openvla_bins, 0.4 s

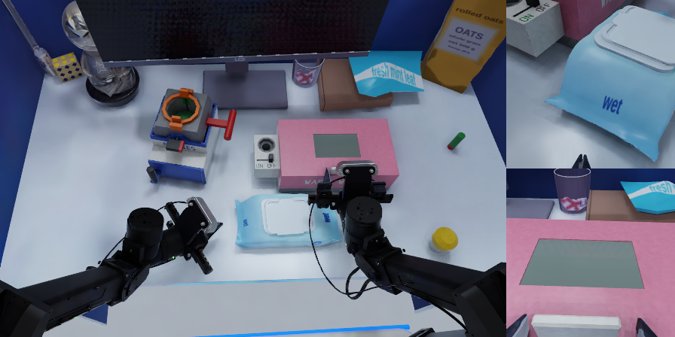R 198 9 852, -3 -71 71, 100 0 4, 69. L -77 124 833, 74 -21 64, 54 75 -38, 0. Camera 851, 2 -46 -89

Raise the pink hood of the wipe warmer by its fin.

127 128 128 127 128 130 138 128 128 128 128 128 128 0
